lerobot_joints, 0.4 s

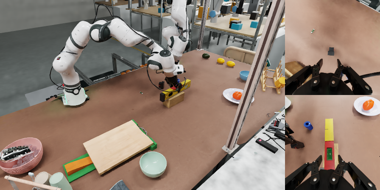R joints 49 38 0 -94 32 146 -67, 464 75 114, -3 41 -91, 100 4 -1, 63. L joints -34 6 -13 -143 -25 144 119, 283 162 108, -23 -16 -96, -57 82 -1, 58. Camera 1270 -850 857, -67 51 -55, 61 79 -1
{"right_j1.pos": 48.9, "right_j2.pos": 38.2, "right_j3.pos": 0.0, "right_j4.pos": -93.7, "right_j5.pos": 31.6, "right_j6.pos": 145.7, "right_j7.pos": -66.9, "right_grip.pos": 71, "left_j1.pos": -34.1, "left_j2.pos": 5.9, "left_j3.pos": -13.2, "left_j4.pos": -142.7, "left_j5.pos": -25.2, "left_j6.pos": 144.1, "left_j7.pos": 119.2, "left_grip.pos": 65}

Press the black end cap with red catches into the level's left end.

{"right_j1.pos": 48.1, "right_j2.pos": 39.6, "right_j3.pos": 1.1, "right_j4.pos": -92.7, "right_j5.pos": 32.5, "right_j6.pos": 146.5, "right_j7.pos": -68.8, "right_grip.pos": 71, "left_j1.pos": -34.5, "left_j2.pos": 7.5, "left_j3.pos": -13.3, "left_j4.pos": -142.5, "left_j5.pos": -22.8, "left_j6.pos": 145.1, "left_j7.pos": 120.4, "left_grip.pos": 65}
